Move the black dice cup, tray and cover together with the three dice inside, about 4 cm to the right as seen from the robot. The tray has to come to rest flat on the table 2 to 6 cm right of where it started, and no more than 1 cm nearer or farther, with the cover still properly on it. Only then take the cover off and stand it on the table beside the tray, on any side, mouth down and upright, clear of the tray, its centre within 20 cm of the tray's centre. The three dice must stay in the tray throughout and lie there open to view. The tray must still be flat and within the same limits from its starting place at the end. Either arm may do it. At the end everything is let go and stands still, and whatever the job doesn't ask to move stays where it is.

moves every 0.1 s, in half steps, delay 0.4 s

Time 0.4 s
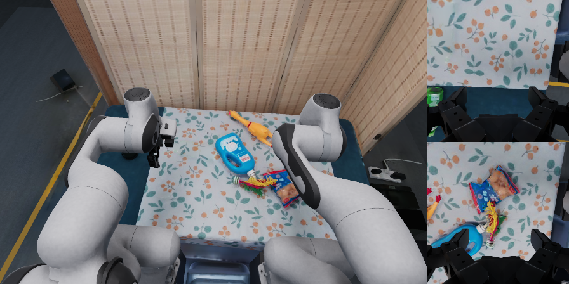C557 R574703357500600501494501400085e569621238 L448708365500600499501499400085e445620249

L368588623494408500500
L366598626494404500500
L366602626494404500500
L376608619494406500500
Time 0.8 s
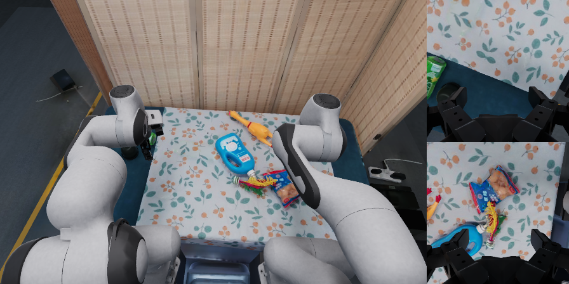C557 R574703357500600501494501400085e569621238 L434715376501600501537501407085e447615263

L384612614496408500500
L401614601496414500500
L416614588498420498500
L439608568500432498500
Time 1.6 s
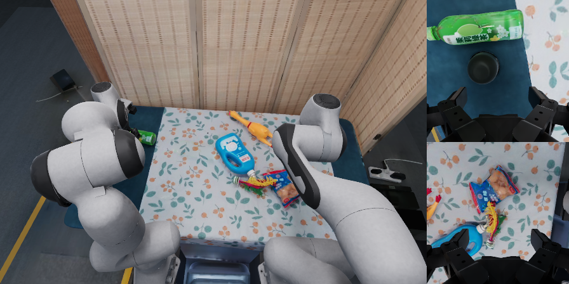C557 R574703357500600501494501400085e569621238 L401742405499600500596501473085e437618310

L497516510502486498500
L497508508502490498500
L496506506500492498500
L498506506
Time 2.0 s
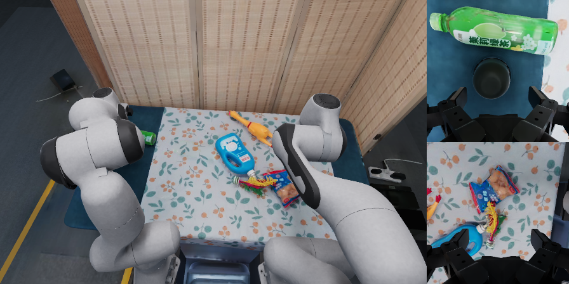C557 R574703357500600501494501400085e569621238 L397753410499600499600501493085e434623321

L498508504
L498508502
L498508502
L500508502
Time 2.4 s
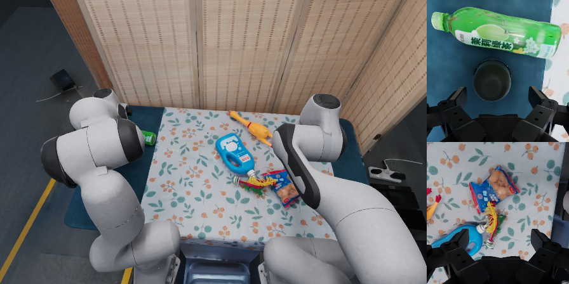C557 R574703357500600501494501400085e569621238 L397754410499600500600501496085e434624321

L500508502
L500508502
L500508502
L500508502
L488526495
L477542490
L479558491
L484566497
L492560501
L494552502502506500500
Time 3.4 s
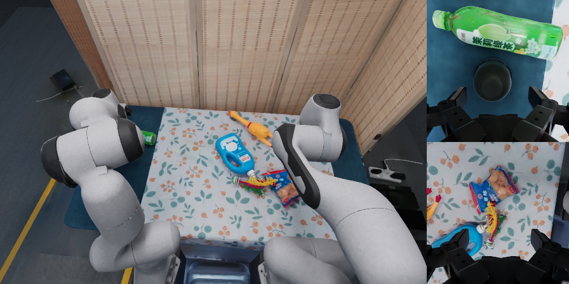C557 R574703357500600501494501400085e569621238 L396755410500600500600500498085e434624322

L496540504504506500500
L496530506504506500500
L498524506504506500500
L498522504502506500500
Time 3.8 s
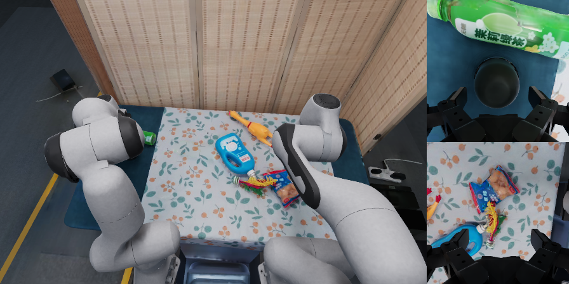C557 R574703357500600501494501400085e569621238 L394764408500600498600500500085e432628327

L500522504502506498500
L500524506502506498500
L500520506504506498500
L501516508504508500500
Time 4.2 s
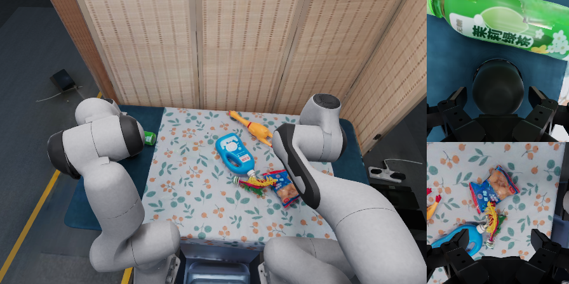C557 R574703357500600501494501400085e569621238 L394768408499600499600501501085e431629329

L501510508504508500500
L500506506504506498500
L500504506502506498500
L502502506502506498500
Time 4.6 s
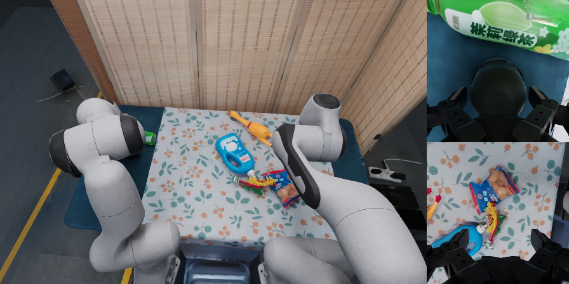C557 R574703357500600501494501400085e569621238 L394770408499600498600501501085e431630331

L500502506502506498500
L502504506502506498500
L502504504502506498500
L502504504502506498500
L502504504502506498500
L502504504502506498500
L502504504502506498500
L502504504502506498500
L500504504
hold
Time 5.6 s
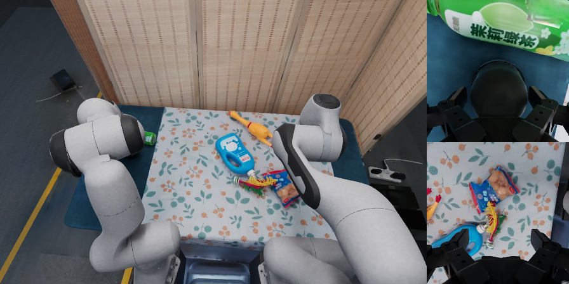C557 R574703357500600501494501400085e569621238 L394771409499600499600501500085e431631331

hold
hold
hold
hold
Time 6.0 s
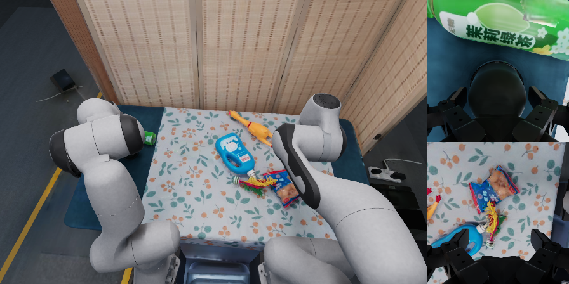C557 R574703357500600501494501400085e569621238 L394771409500600499600500498085e431631331

hold
hold
hold
hold
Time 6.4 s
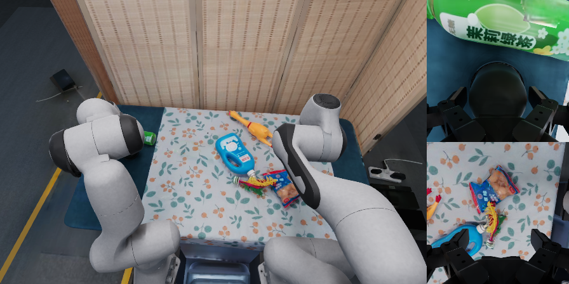C557 R574703357500600501494501400085e569621238 L394771409500600500600500498085e430631331

L510498499
L522498498
L534498498
L540498497
L542498493
L539498489
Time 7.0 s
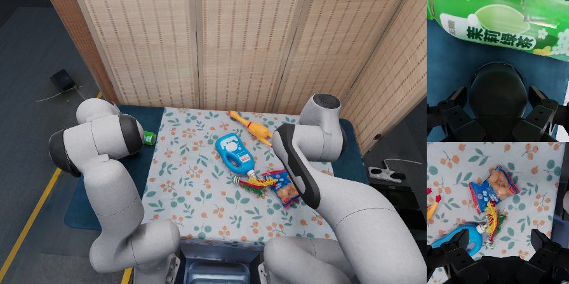C557 R574703357500600501494501400085e569621238 L394772409500600500600500497085e430631331

L535498488
L533496484500494502500
L531496484500494502500
L531494482500494502500
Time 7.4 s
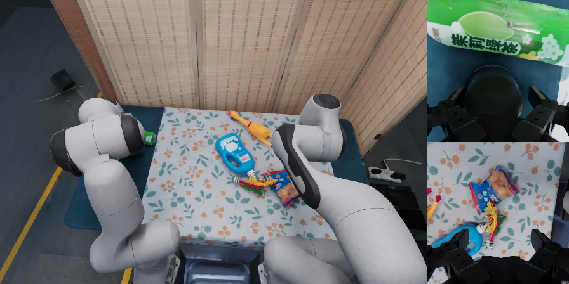C557 R574703357500600501494501400085e569621238 L398772411501600500600499495085e431631332

L531492482498494502500
L525490482498494502500
L521490483498494502500
L515490481500494502500
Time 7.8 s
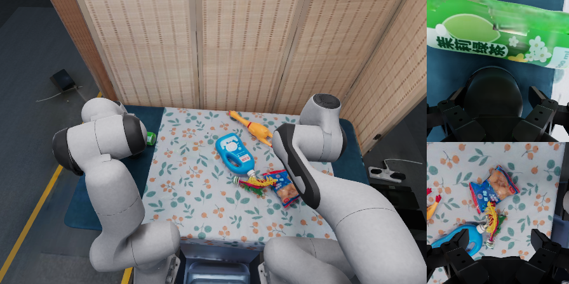C557 R574703357500600501494501400085e569621238 L402773411501600500600499495085e432631332

L513490481500494502500
L511490481500494502500
L511488481498494502500
L511488481498494502500
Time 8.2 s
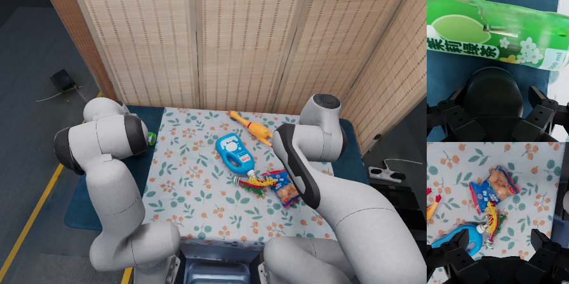C557 R574703357500600501494501400085e569621238 L403773411501600500600499495085e433631332

L511488481498494502500
L511488481498494502500
L511488481498494502500
L511488481498494502500
L511488481
L507488483
L501490488
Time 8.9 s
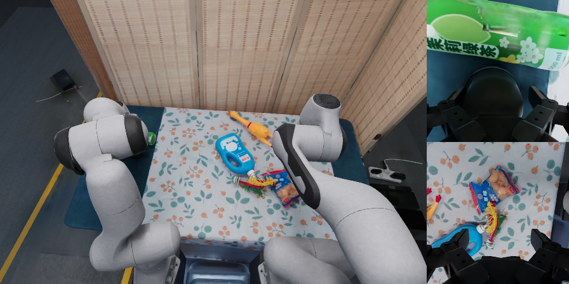C557 R574703357500600501494501400085e569621238 L403773411501600500600499495085e433631332

L495494492
L494496494
L494498496
L496498498
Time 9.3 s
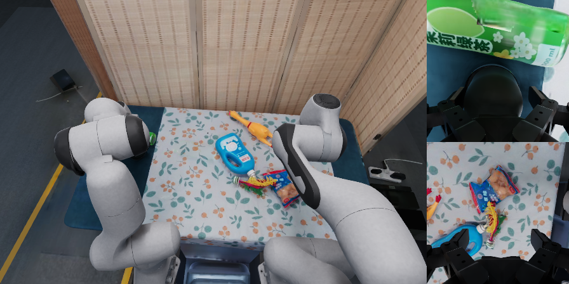C557 R574703357500600501494501400085e569621238 L405772410501600500600499498085e434630331

hold
hold
hold
hold
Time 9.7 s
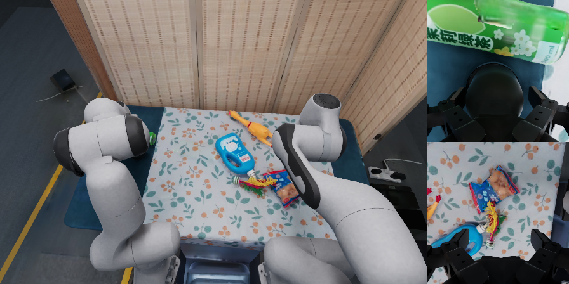C557 R574703358500600501494501400085e569621238 L405772409501600500600499498085e434630330

hold
hold
hold
hold
hold
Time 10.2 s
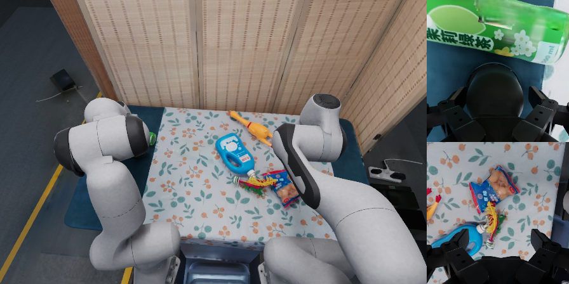C557 R574703358500600501494501400085e569621238 L405771409500600500600500498085e434630330

L500500498500500500460
L500500498500500500460
L500500498500500500460
L500502500500500500460
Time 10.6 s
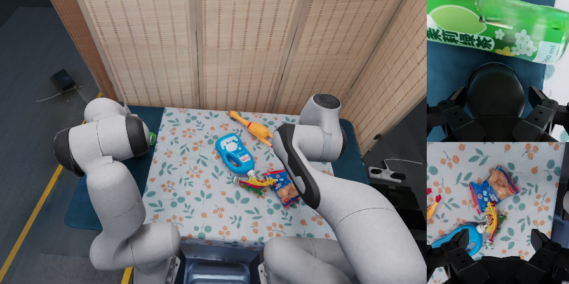C557 R574703358500600501494501400085e569621238 L405771409500600500600500498085e434630330

L502504500500500500460
L500502500500500500460
hold
hold
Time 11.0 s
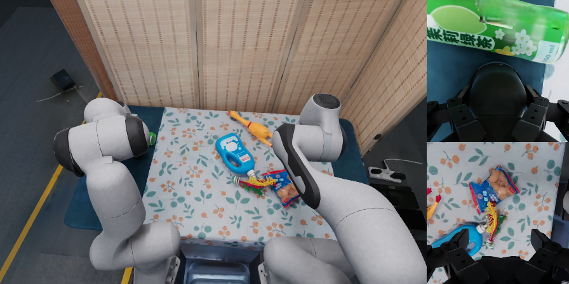C557 R574703358500600501494501400085e569621238 L405771409500600500600500498070e434629330

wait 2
L498492504
L496484506
L496466506
L496450504
L490438503
L482432501
L456442501
L434454503
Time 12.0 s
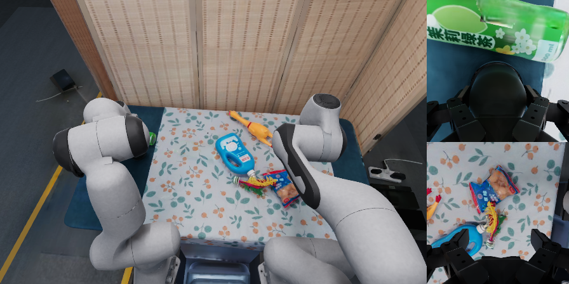C557 R574703358500600501494501400085e569621238 L404769409500600500600500497070e435628328

L414472504
L408486508
L413496512
L435502517500506498490
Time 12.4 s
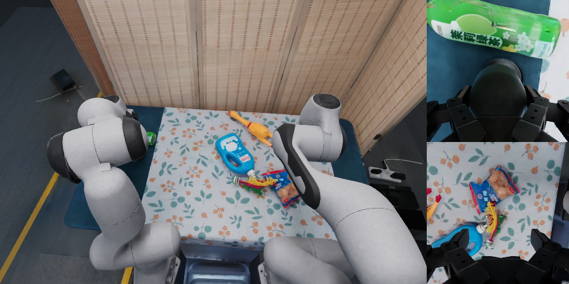C557 R574703358500600501494501400085e569621238 L401761408499600500600501499070e435625324

L447510520500506498490
L457514521500506496490
L461516521500506496490
L461516521500506496490
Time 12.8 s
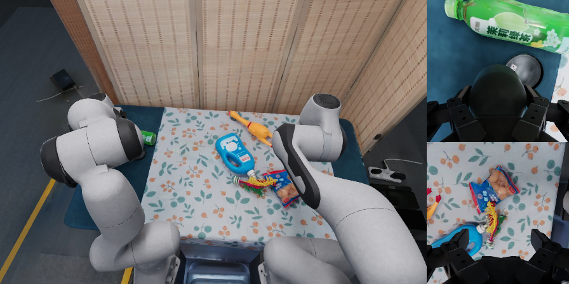C557 R574703358500600501494501400085e569621238 L390757407499600500600501500070e433625322

L463516521500506496490
L467514520500504496490
L471516522500504496490
L473518522500504496490
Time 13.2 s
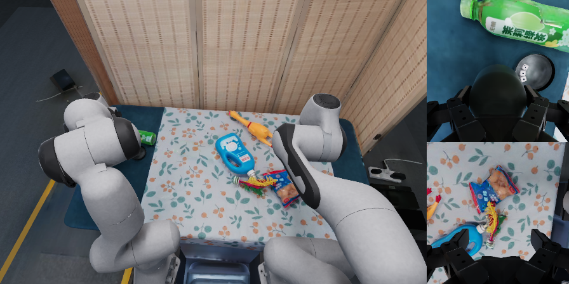C557 R574703358500600501494501400085e569621238 L384757407498600500600502500070e431626323

L473518520500506496490
L477518520502506494490
L481516519502506494490
L485512519502504494490
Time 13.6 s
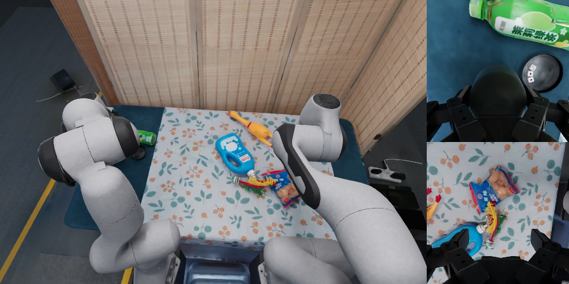C557 R574703358500600501494501400085e569621238 L381757407498600500600502500070e430626324

L489512521502504494490
L493510521502504494490
L493510521502504494490
L493512521502504494490
